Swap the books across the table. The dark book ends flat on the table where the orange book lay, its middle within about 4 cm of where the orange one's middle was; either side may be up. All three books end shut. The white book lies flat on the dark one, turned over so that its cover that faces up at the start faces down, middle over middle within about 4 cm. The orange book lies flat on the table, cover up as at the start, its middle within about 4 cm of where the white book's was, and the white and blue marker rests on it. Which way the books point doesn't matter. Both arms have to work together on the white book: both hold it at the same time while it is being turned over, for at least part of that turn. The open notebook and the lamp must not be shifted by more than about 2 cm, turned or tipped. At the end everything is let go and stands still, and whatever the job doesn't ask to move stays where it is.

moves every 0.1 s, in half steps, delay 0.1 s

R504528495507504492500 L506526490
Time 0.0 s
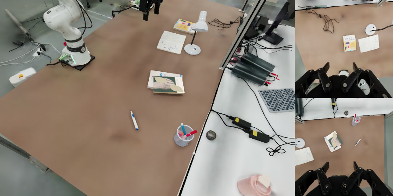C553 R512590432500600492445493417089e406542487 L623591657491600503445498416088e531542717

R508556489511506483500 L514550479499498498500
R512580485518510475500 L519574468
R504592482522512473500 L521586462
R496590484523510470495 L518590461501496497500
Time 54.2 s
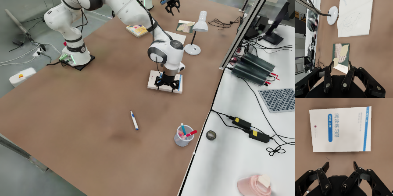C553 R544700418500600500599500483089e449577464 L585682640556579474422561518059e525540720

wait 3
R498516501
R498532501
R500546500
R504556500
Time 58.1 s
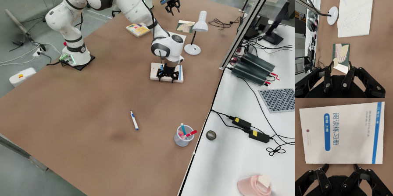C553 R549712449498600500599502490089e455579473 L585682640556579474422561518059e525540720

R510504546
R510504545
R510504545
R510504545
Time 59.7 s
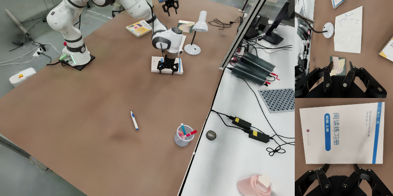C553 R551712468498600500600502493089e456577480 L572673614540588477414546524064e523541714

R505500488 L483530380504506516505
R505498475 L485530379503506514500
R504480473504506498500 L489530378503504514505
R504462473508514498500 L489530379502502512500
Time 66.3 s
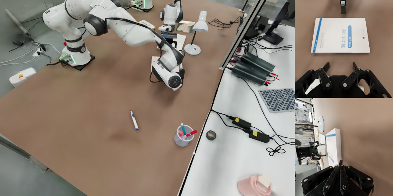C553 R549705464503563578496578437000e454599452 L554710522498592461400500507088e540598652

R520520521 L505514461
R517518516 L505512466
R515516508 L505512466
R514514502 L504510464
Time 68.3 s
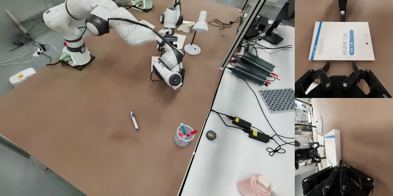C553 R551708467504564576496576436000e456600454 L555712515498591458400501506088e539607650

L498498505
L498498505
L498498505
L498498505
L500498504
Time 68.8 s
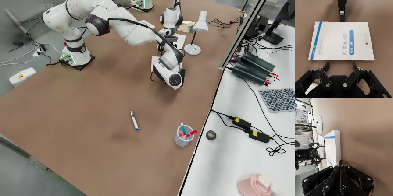C553 R552708467505564576496576436000e456600454 L555712515498591458400500506088e539607650

R498498505 L500498500
R498498510 L500498496
R499498512 L501498493
R498498514 L501498488
R498498514 L502498486
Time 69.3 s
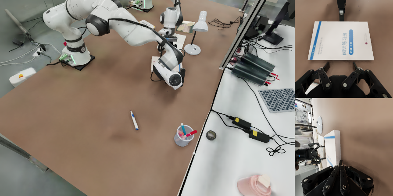C553 R552708467505564576497577436000e456600454 L554712515498591458400500506088e539607650

R498498517 L502498483
R498500517 L502500481
R498500517 L502502478
R496500518 L501504477
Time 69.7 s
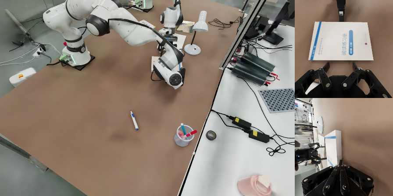C553 R552708468504564577497577436000e456600454 L554711515498591459400500506088e539607650

R496502518 L501506475
R497502520 L500508473
R495502521 L499510471
R495502516 L500510473
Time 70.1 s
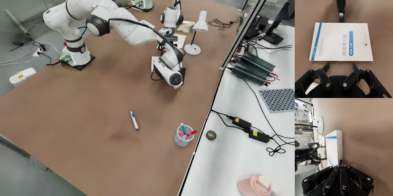C553 R552708469504564577497577437000e456600454 L554711514497591459400500506088e539607650

R494502514 L499510476
R494502514 L500510478
R494502514 L501510479
R494502514 L502506481
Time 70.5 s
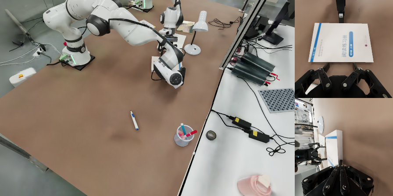C553 R552708469504564577497577437000e456600454 L554711513497591459400500506088e538609649

R494502514 L502500483
R494500514 L503494485
R500500500500500500500 L500500500500500500500
hold
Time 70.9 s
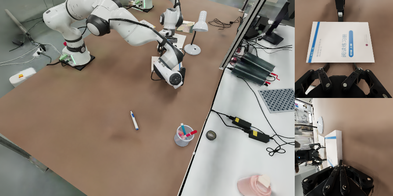C553 R553708469505564577497577436000e456600454 L554713513497592460400500506088e538611649

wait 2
R499500503 L501498497
R500500504 L500498496
R500500509 L500496491
R501500511 L499496489
R500500513 L500494487
R501500515 L499494485
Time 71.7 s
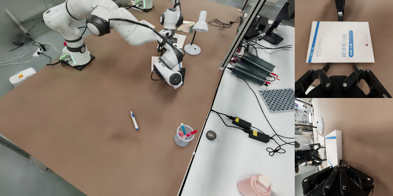C553 R553709469505564577497577436000e456600454 L554713513497592461400499506088e538611649

R498492517 L499494485
R494486519499500503500 L499494485
R494480519 L499494485
R493476522 L499494485
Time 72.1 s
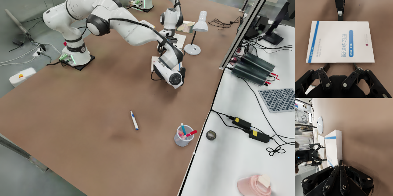C553 R553708469505564577497577436000e456600454 L554713513497592462400499506088e538612649

R493470522503500501500 L499494485
R494466523 L499494485
R492464524508498503500 L499494485
R493464526512498501500 L499494485
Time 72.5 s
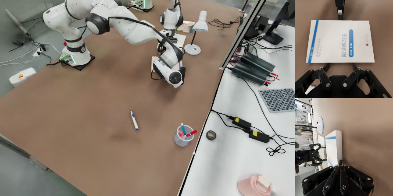C553 R553707469505565576496576435000e456598454 L554713513497592462400499506088e538612649

R493462526514498502500 L499494485
R494460528516498501500 L499494485
R492456529519498502500 L499494485
R492454529521498501500 L499494485
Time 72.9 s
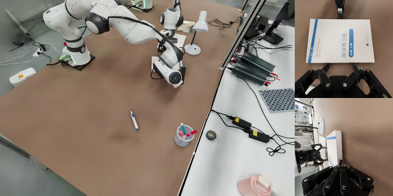C553 R553706469506564577496577436000e455598454 L554713513497592462400499506088e538612649

R493454531522496500500 L499494485
R493456531525496501500 L499494485
R493460531525494501514 L499492485
R495464530527494500500 L499492485
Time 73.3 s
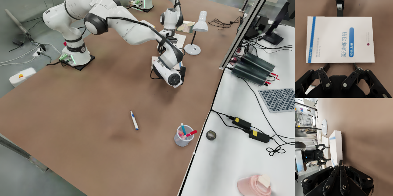C553 R553703470507559580495580441000e454598453 L554713513497593462400500506088e538612649

R495470530527494500506 L499492485
R497474533529494499493 L499492485494498501500
R497480533527492500495 L499492485494498501500
R497482529526492498500 L499492485494498501500
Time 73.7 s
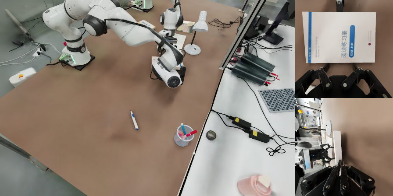C553 R552699470508553584495585447007e454599451 L554713513497593462400500506088e538612649

R497482529526492498507 L499490485494498501500
R498482530526494498500 L499490485494498501500
R498482530526494498507 L499490485494498501500
R497482533528494497500 L499490485494498501500
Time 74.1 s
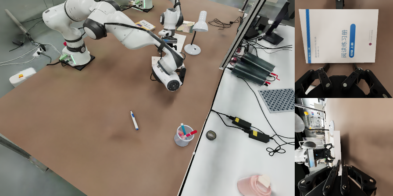C553 R552697471508547588495588453013e454602449 L554713513497593462400500506088e538612649

R497480533528492497506 L499490485494498501500
R497480533526492498500 L499490485494498501500
R497482533526492498500 L499488485494498501500
R498484530526494498500 L499488485494498501500
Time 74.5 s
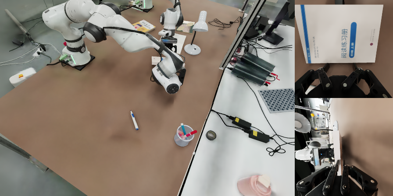C553 R553695472508539592496592461019e453605448 L554713513498593462400500506088e538612649

R498484530526494498500 L499488485494498501500
R498484530524494499500 L499488485494498501500
R498484530524494499500 L499488485494498501500
R498486530524494499500 L499486485494498501500
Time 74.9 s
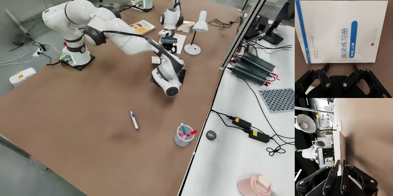C553 R553692473508531595497595469019e453608446 L554713513498593462400500506088e538612649

R498486530524494499500 L499486485494498501500
R498488530522494500500 L499486485494498501500
R498490530522494500500 L499486485494498501500
R499492528522496500500 L499486485494498501500
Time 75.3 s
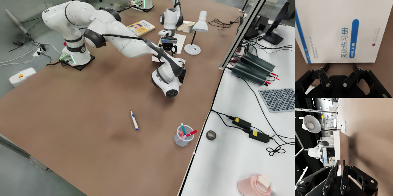C553 R553689475508523597499597477019e453611445 L554713513498593462400500506088e538612649

R499492528522496500500 L499486485494498501500
R499494528522496500500 L499486485494498501500
R499494528522496500500 L499486485494498501500
R498494526521496501500 L499486485494498501500
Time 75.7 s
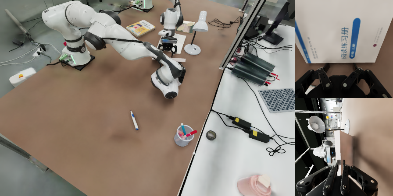C553 R553686477508514599499599486019e453614445 L554713513498593462400500506088e538612649

R499496525521496501500 L499486485494498501500
R499498525521496501500 L500486487494498501500
R499498523520496499500 L500486487494498501500
R499500521520496499500 L500486487
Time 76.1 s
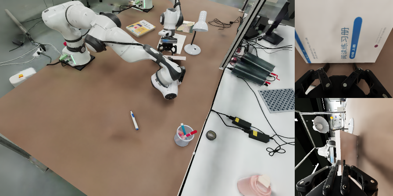C553 R553683480508506600500600494019e453617444 L554713513498593462400500506088e538612649

R499502521518496500500 L500486487
R498502519518496500500 L500486487
R498506517515496499500 L499486489
R497510513513498500500 L500486491
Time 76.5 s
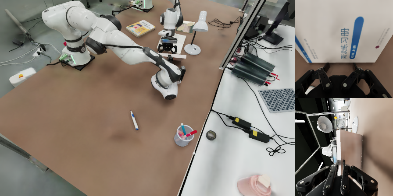C553 R553680482507497600500600503019e453620444 L554713512498592461400500506088e537612649

R496512509507498501500 L499486494
R498510505501498502500 L498492501
R498508501496498502500 L497502511
R498504501494498501500 L498510517505502502500
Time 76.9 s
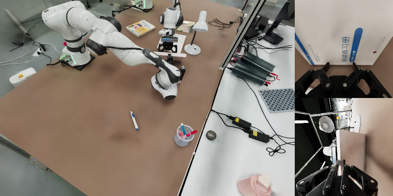C553 R553679484507493600500600507019e453621445 L554710510498590457400500504088e537612648

R496502502489498501511 L498512522507502501500
R496498502485498501511 L498512522507502501500
R496500502474498502520 L498512522507502501500
R492500502465496502510 L498512522507502501500
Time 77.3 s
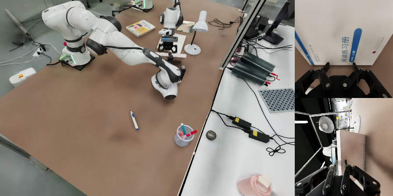C553 R554679484508495600500600505030e453620445 L554709509498590457400500505088e537612648

R488504502454496503516 L500512522507502501500
R484510499446496505507 L499510521507502501500
R478516498439496504515 L499510521505502502500
R475520495437494505508 L501504515
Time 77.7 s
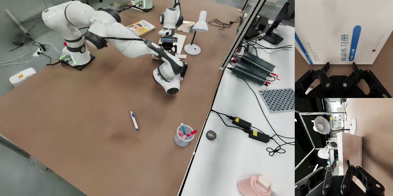C553 R556679485509511599499599489047e453610446 L553711510498591459400500505088e537612648

R472522494437494505505 L504500512
R471526492437494505500 L505496506
R472526490444494504491 L504492500
R470526486449494506494 L503492496
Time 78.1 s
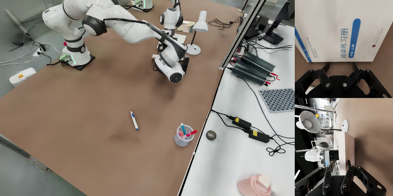C553 R556681486508537592498593463052e452595451 L554712513497592460400499505088e538611649

R471522483460496505479 L500492504
R473520478469496505484 L498494514
R476518474478496505469 L500488522
R476518472482496505483 L502478526
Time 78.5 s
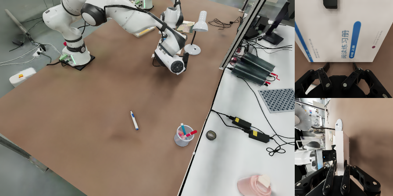C553 R555684486507552585497585448030e452587456 L554711513497592460400499506088e538609649

R481516472487496505471 L502462526
R484506477490496503476 L500454522
R489500479490496503476 L498452517
R492496480489496501476 L495466512
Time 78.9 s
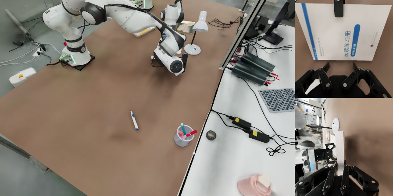C553 R554687485506555583496584445024e452586457 L555706517497592461400500506088e539602651

R492496480491496500490 L493472508
R493494481491496500490 L494480505
R493494481491496500490 L495482503
R493494481492496502490 L496482500
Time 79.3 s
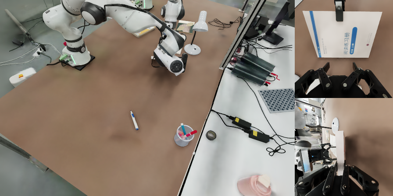C553 R553687484506556583496583444024e452586457 L555701519498592461400500506088e540596653

R494496485494498501490 L495480498
R495498491 L495480498
L495480498
L494484497
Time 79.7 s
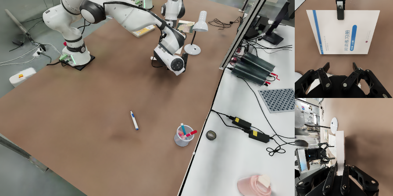C553 R553686481505559581497581441023e451585457 L555699520498592461400500506088e540594654

R498500505 L495490494
R498500505 L494494492
R498500505 L493498490
R498500505 L494500489
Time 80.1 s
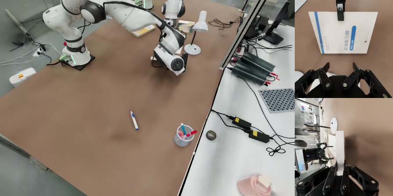C553 R553686481505559581496581441023e451585457 L555697521498592461400500506088e540592654

L494500489
L497500490
L498500492
L499502494
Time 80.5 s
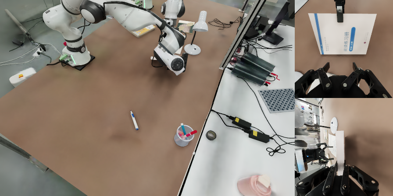C553 R553686482505559581496581441023e451585457 L554697520497592460400500506088e540592654

L500504496
L500504496
L501506497
L501504497
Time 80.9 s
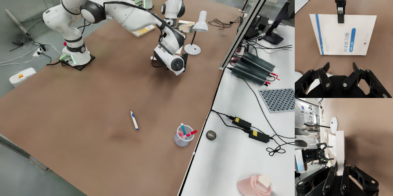C553 R553686482505559581496581441023e451585457 L554697520497592460400499505088e540592654

L501504497
L503502496
L503500496
L503498496
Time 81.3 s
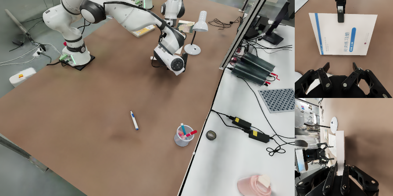C553 R552686482505559581496581441023e451585457 L554697520497591460400499505088e540592654

L503498496
R498488501 L491484509500508491500
R496476502500498500490 L478470523498514483500
R492466502500492500490 L466464535499524471500
R488456502497488499490 L459458551501532463500
R485454501495486498490 L458458562506534459500
R482456500493484499490 L463456568508534455500
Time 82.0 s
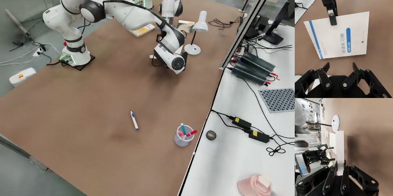C553 R551683483502558582497582442023e451584458 L549694520502590457402510516088e537588655

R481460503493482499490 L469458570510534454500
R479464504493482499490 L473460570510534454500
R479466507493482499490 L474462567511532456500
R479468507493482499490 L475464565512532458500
